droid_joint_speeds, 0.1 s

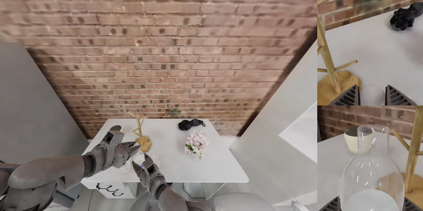R joints -68 -33 -57 -131 13 -26 -29, 340 145 130, 72 55 -42, 60 -80 0, 70. L joints 125 59 -54 -166 -80 40 23, 340 145 276, 66 -38 -64, -50 -87 0, 30. Base. Camera 51 26 721, 84 -1 -54, -1 -100 0

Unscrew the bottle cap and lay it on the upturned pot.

[0.00, 0.00, 0.00, 0.00, 0.00, 0.00, 0.00, 0.76, 0.04, 0.03, -0.01, 0.00, 0.01, -0.04, 0.00, 1.00, 0.000, 0.000, 0.00]
